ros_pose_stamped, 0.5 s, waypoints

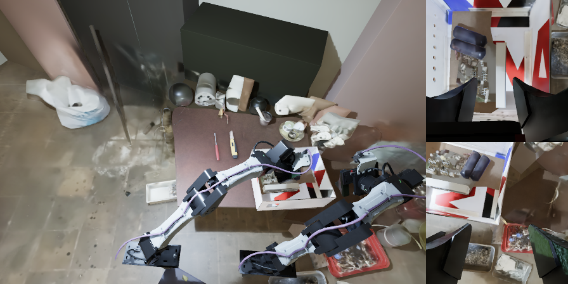R 288 -509 286, 73 15 -67, 31 -94 13, 83. L 348 -313 187, 15 -77 -63, -99 -16 -4, 51. Camera -98 7 1093, 54 1 -84, 7 -100 3
right_pose: {position: {x: 0.2883, y: -0.5085, z: 0.2861}, orientation: {x: -0.897, y: -0.170, z: -0.407, w: 0.006}}
right_gripper: {position: 0.0831}
left_pose: {position: {x: 0.3484, y: -0.3134, z: 0.1873}, orientation: {x: 0.682, y: -0.589, z: 0.341, w: 0.266}}
left_gripper: {position: 0.0514}

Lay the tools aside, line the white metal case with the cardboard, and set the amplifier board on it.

right_pose: {position: {x: 0.2883, y: -0.5085, z: 0.2862}, orientation: {x: -0.897, y: -0.170, z: -0.407, w: 0.006}}
right_gripper: {position: 0.0841}
left_pose: {position: {x: 0.3330, y: -0.3047, z: 0.1989}, orientation: {x: 0.685, y: -0.594, z: 0.319, w: 0.276}}
left_gripper: {position: 0.0517}
